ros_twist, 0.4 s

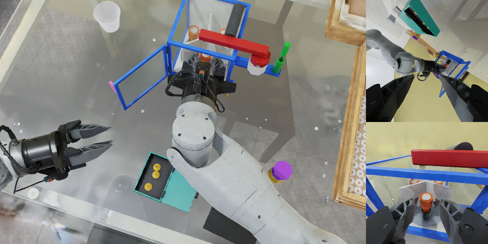R 538 35 100, 93 14 -34, 15 -99 0, 38. L 287 183 122, 55 -83 -2, 68 46 -57, 54. Camera 123 -42 834, 32 10 -94, 30 -95 0

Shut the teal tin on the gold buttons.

right_twist: {linear: {x: -0.041, y: -0.006, z: 0.036}, angular: {x: 0.00, y: 0.00, z: 0.00}}
right_gripper: {position: 0.038}
left_twist: {linear: {x: 0.000, y: 0.000, z: 0.000}, angular: {x: 0.00, y: 0.00, z: 0.00}}
left_gripper: {position: 0.056}
